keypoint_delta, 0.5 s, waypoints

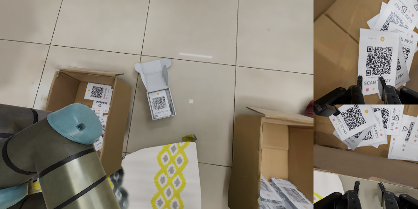R -249 483 -24, 27 96 -7, 0 7 100, 34. L -400 647 -142, 34 92 18, 79 -39 48, 30. Camera 711, -1 99 14, 100 1 0

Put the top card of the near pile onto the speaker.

R457467459496491475463509457 L500500500504498502496502498
